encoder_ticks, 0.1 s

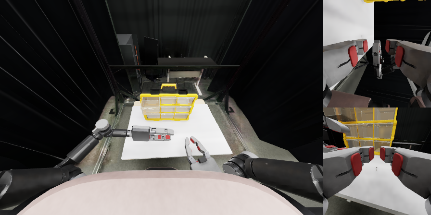R joints -71 101 69 74 13 -138 5, 335 -197 87, 97 25 -6, 25 -97 0, 24. L joints -100 -94 115 -75 -83 63 -2, 349 -72 108, 2 -99 -15, 0 -15 99, 60. Torso joints 54. Base. Camera 78 -1 708, 66 -1 -75, 0 -100 0
1241,3199,2838,2890,2193,476,2108,24,907,981,3358,1189,1098,2766,2027,60,54,0,0,2048

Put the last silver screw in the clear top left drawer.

1241,3199,2838,2889,2192,477,2108,24,907,981,3358,1189,1098,2766,2027,60,40,0,0,2048
